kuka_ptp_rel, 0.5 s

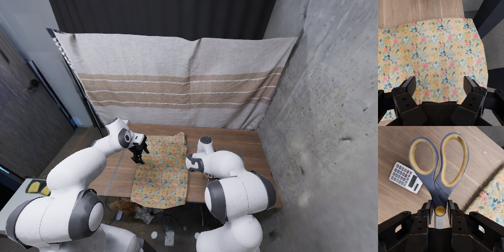R joints -2 3 12 -141 -3 144 113, 473 -172 145, 0 -2 -100, -56 83 -1, 23. L joints -9 -13 13 -136 -22 117 66, 450 205 291, -5 -38 -92, -99 12 0, 73. Camera -93 -70 1160, 70 0 -72, 4 -100 3

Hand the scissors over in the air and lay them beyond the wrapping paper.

R: PTP_REL {A1 3.02, A2 1.58, A3 2.97, A4 5.76, A5 -0.97, A6 -4.10, A7 -6.50}
R: GRIP(0.0)
L: PTP_REL {A1 0.00, A2 10.33, A3 1.02, A4 7.99, A5 -9.06, A6 -4.33, A7 7.68}
L: GRIP(72.3)
